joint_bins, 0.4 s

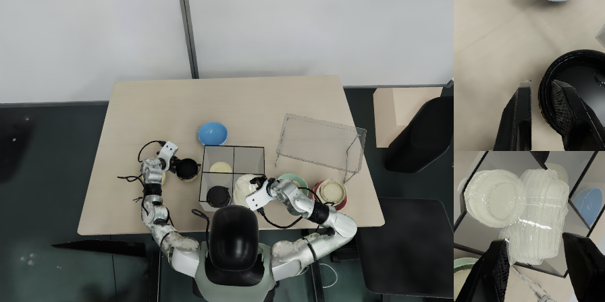R joints -73 -79 39 -43 14 28 64, 255 -64 188, 38 45 -81, 62 52 59, 43. L joints -60 53 -19 44 -16 37 -56, 412 246 77, 60 -40 -70, -55 -83 0, 18. Camera -122 11 1078, 50 3 -86, 5 -100 -1

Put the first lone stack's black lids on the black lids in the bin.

148 136 150 126 102 126 108 0 136 120 129 141 129 110 133 47
